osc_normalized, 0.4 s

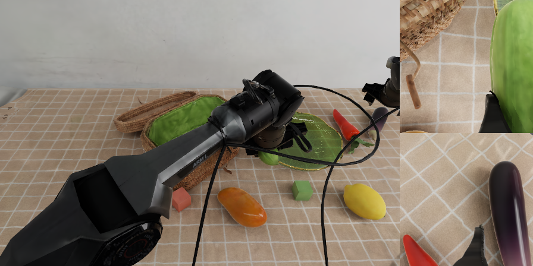R 589 -516 102, 50 -43 -75, -66 -75 -1, 68. L 400 -126 123, 42 -21 -88, 4 -97 24, 42. Camera 15 27 516, 74 -1 -67, 0 -100 1

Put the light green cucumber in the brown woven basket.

[0.000, 0.000, 0.000, 0.000, 0.000, 0.000, -0.37, 0.136, 0.223, 0.175, 0.104, -0.081, -0.432, 1.00]
